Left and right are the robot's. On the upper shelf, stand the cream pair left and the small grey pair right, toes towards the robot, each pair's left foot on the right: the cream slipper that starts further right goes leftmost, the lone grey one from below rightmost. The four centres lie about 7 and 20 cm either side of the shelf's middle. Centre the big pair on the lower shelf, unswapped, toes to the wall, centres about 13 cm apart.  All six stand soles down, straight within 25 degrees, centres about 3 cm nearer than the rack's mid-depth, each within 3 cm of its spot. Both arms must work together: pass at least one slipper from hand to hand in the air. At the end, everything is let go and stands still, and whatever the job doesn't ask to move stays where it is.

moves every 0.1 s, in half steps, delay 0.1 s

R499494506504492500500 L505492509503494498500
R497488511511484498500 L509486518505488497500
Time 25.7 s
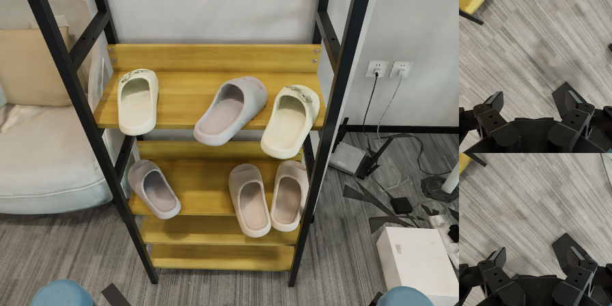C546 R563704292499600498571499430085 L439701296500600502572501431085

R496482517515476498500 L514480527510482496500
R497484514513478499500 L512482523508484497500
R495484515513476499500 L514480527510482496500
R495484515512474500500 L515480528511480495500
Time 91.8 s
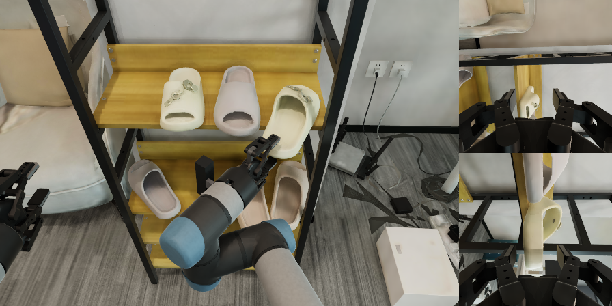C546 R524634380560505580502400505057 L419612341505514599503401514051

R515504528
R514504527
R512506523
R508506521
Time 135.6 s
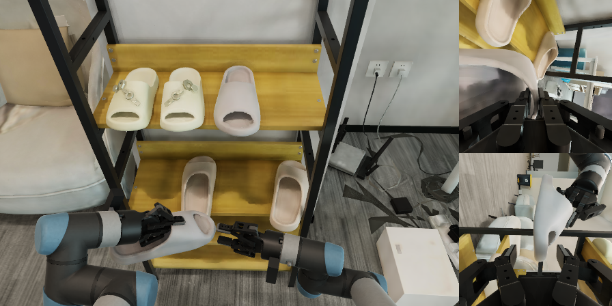C546 R491701367403500524499400498056 L468685365576552540546415525010

R510494494502484499500 L510492489501514502490
R509494495502486499500 L510492489501514502490
R510496496502488499500 L508492490500512500490
R508498497500488500500 L506492491500510500490
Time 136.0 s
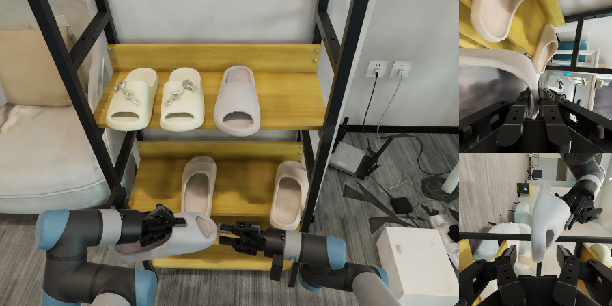C546 R492699366402500518499400497056 L469684364577553535548415522010

R508498497500490500500 L507492493500510500490
R508498497500490500500 L506492494500508500490
R508498497500492500500 L506492494500508500490
R508498497500492500500 L504492495501508502490
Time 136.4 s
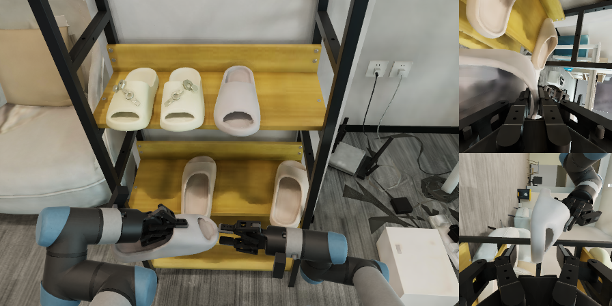C546 R493699365401500513499400496056 L470684363579553532549415520010

R508498497500492500500 L504494495501508502490
R506498499500492500500 L506494494501508502490
R506498499500492500500 L506494494500508500490
R506498499500492500500 L506494494500508500490
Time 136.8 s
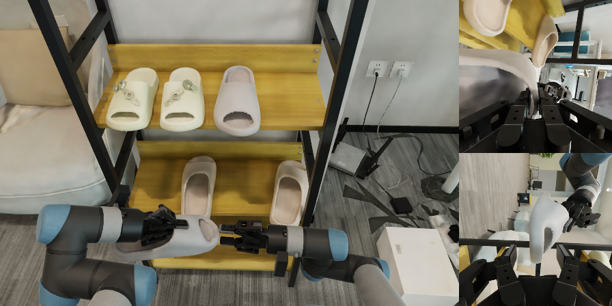C546 R493698365400500510499400496056 L471684362579554530550416518010

R506498499500492500500 L506492494500508500490
R507498500500492500500 L506492494500508500490
R509498499500492500500 L506492494500508500490
R507500500500494500500 L505494497500506500490
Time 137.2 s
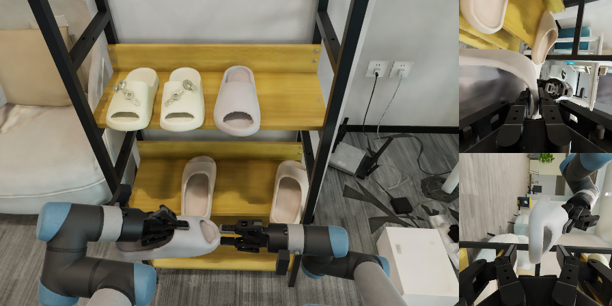C546 R493698364400500506500400496056 L471683361580554527551416517010

R507500500 L503494498
R506502501 L504494500
R504502502 L503496501
R504502502 L503496501
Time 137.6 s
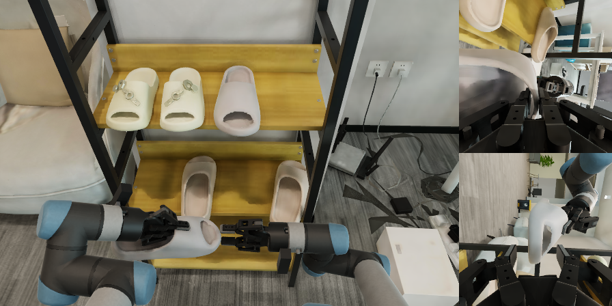C546 R494697364400500504500400495056 L471683361580554526552416516010

R504502502 L503496501
R504502502
R504502502
hold
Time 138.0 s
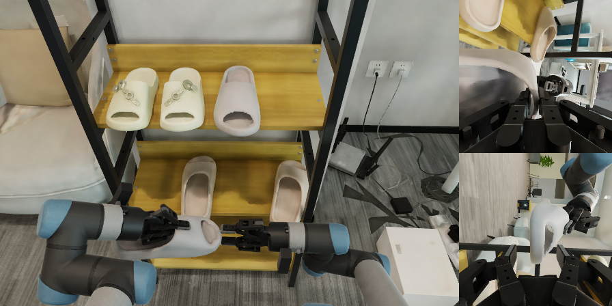C546 R494697364400500504500400496056 L472682361580554525552416516010

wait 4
R490500499
R483498499
R476498499
R471498499497500499500
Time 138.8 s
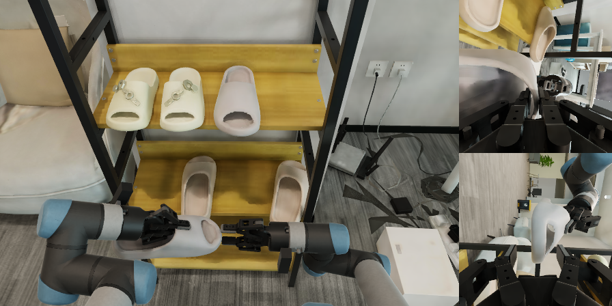C546 R494698364400500504500400496056 L472682361580554525551416515010

R471498499
R473498498
R476498499
R478498499
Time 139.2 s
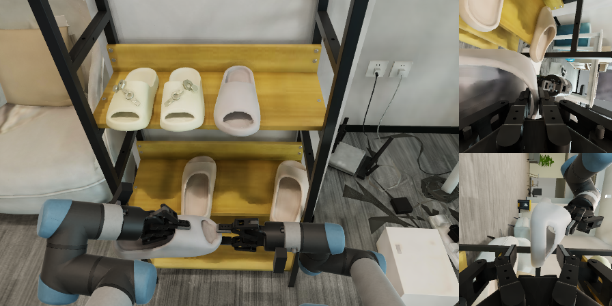C546 R491697364400500504499400497056 L472682361580554525551416515010

R480498498
R480498498
R480500498
R483500499
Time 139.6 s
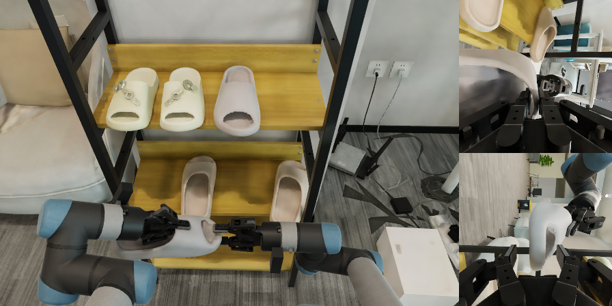C546 R489697364400500504499400497056 L472682361580554525551416516010

R483500499
R485500498
R486498500
R487498498
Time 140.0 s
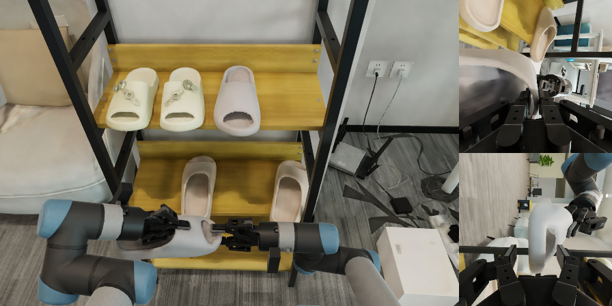C546 R487697364400500504499400497056 L472682361580554525552416516010

R487498498
R487500498
R487500498
R487500498498502501500
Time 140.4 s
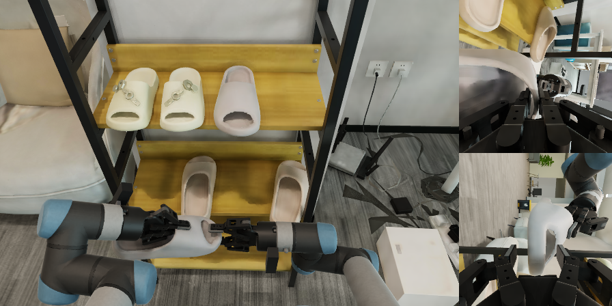C546 R486697364400500504499400497056 L472682361580554525552416516010

R487500498
R487500498
R487498498
R488496496
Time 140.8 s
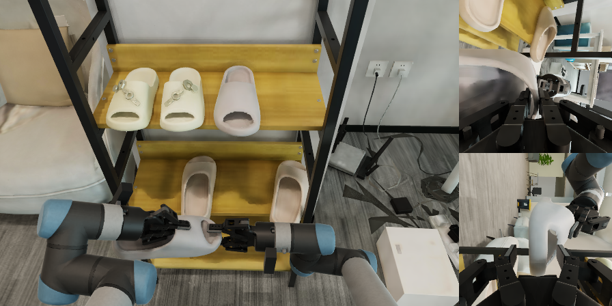C546 R485698365400500505500400498056 L472682361580554525552416516010

R489494497500500500460
R491494496500500500460
R493494497500500500460
R495494496
